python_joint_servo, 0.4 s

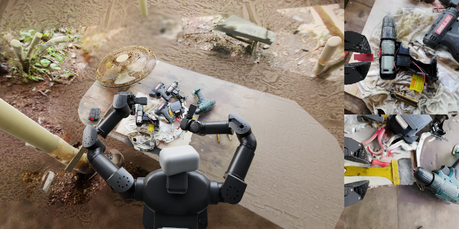R joints -102 -28 118 -110 -160 -22 -69, 496 -85 74, 37 -15 -92, -39 -92 -1, 33. L joints -80 52 -77 -86 -8 35 -85, 564 322 127, 11 -4 -99, -99 -1 -11, 14. Camera -103 11 1341, 48 2 -88, 3 -100 -1
right.servo_j([-1.783, -0.491, 2.060, -1.927, -2.797, -0.391, -1.213])
right.gripper.move(0.033)
left.servo_j([-1.403, 0.910, -1.337, -1.507, -0.145, 0.612, -1.479])
left.gripper.move(0.014)

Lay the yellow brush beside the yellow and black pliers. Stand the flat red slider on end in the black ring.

right.servo_j([-1.907, -0.819, 2.313, -2.052, -2.762, -0.251, -0.958])
right.gripper.move(0.019)
left.gripper.move(0.009)
